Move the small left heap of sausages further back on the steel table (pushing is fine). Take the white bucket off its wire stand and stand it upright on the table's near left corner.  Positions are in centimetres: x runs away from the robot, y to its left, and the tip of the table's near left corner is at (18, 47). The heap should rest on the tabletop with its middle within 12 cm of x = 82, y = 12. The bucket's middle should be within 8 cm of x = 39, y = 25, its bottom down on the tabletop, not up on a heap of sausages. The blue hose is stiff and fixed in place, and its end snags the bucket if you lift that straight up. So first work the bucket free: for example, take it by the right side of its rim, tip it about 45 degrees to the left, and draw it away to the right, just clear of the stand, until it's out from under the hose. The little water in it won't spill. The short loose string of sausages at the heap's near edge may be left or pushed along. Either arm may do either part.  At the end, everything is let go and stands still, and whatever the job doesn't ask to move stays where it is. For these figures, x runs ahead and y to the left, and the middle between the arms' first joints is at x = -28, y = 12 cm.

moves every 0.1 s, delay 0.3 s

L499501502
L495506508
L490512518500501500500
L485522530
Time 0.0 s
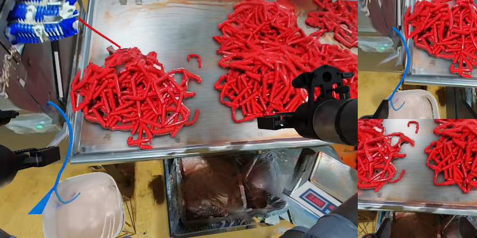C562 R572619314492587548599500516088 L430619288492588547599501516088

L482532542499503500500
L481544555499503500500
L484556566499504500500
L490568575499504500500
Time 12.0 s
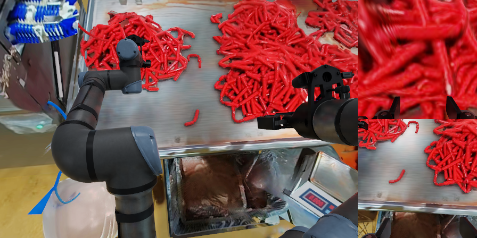C562 R572619314492587548599500516088 L467712432501587550600500499062

L501497499
L501497499
L501498500
hold
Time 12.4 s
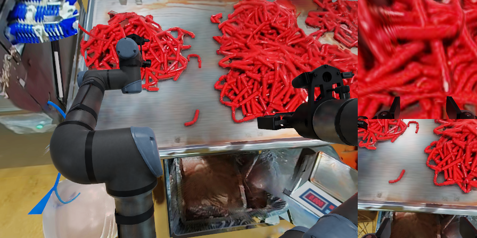C562 R572619314492587548599500516088 L467710431501587550600500499062

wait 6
L498497498
L491491491499500500500
L482481480497499501500
L471471465495498501500
L460460448493497501500
L451450429491496502500
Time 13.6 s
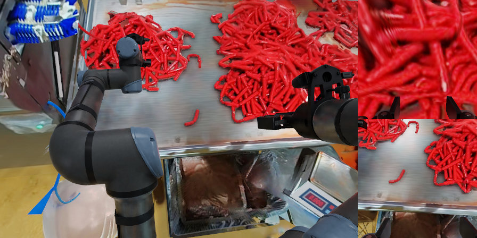C562 R572619314492587548599500516088 L467708431500587550600500499062

L445443410490495502500
L443439390489495502500
L456453410491496501500
L457455395490495501500
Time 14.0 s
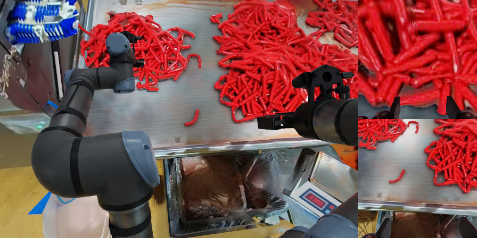C562 R572619314492587548599500516088 L458699420499589546600501501062

L460458379489495501500
L469469401491496500500
L471470381489496500500
L476474364488495500500
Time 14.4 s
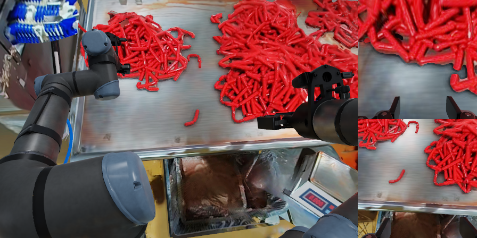C562 R572619314492587548599500516088 L447685396496592538600502505062

L483482388490496500500
L487487370489495499500
L494495358488495499500
L497499385490496499500
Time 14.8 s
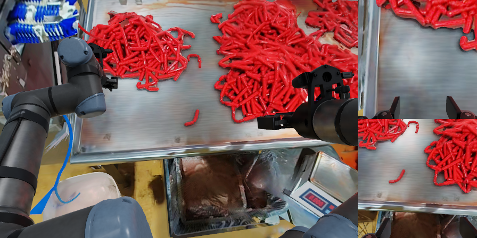C562 R572619314492587548599500516088 L440677368494595530600503509062

L504506372489496498500
L511515365489496498500
L510515392491497498500
L516523384491496497500
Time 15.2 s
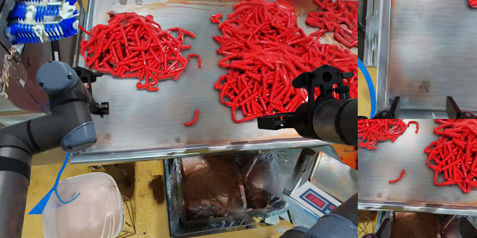C562 R572619314492587548599500516088 L438674337494598521599504512062

L521531382490496497500
L526539378490496496500
L522533405492497497500
L524537410492497497500
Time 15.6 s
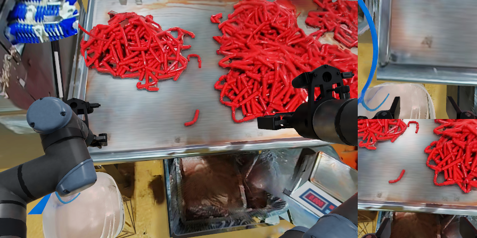C562 R572619314492587548599500516088 L441677309495599513599503515062

L525538420493497497500
L525538426493497497500
L523536436494498497500
L518529452495498498500
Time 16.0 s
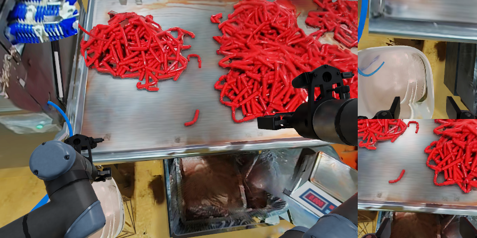C562 R572619314492587548599500516088 L447685284497600506598501518062

L512520468497499498500
L507512481
L503507490
L502504495
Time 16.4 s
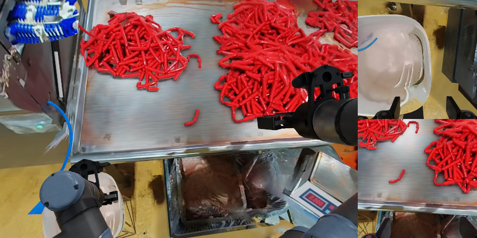C562 R572619314492587548599500516088 L452693268499600502598500520062

L501503498
L501502499
L501502499
L500502499
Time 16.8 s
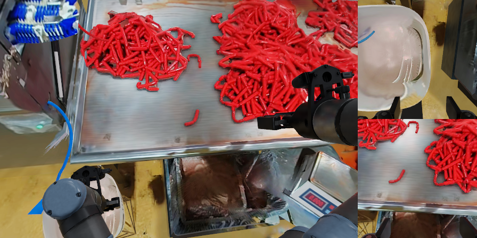C562 R572619314492587548599500516088 L453694265500600501598500520062

L500502499
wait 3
L500503501
L498508504
L496515510499501501500
L493525516
L491535521499501502500
L490546524499502502500
L491555525499502503500
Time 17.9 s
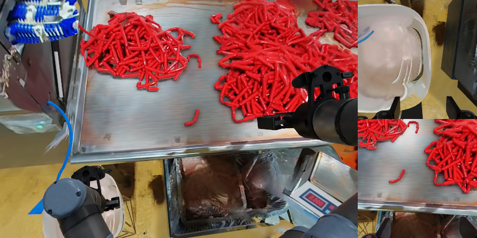C562 R572619314492587548599500516088 L453697266500600500598500520062

L493563524499502503500
L496569521499502503500
L500573517500503503500
L504574511500503503500
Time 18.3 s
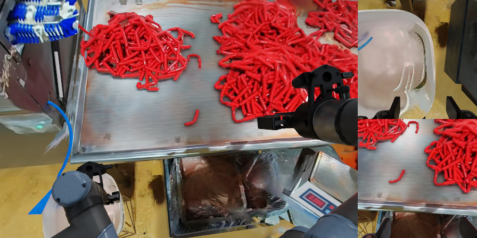C562 R572619314492587548599500516088 L451707271499600499598501519062

L508573505500503503500
L511570499500503504500
L514565494500503504500
L515558490500502503500
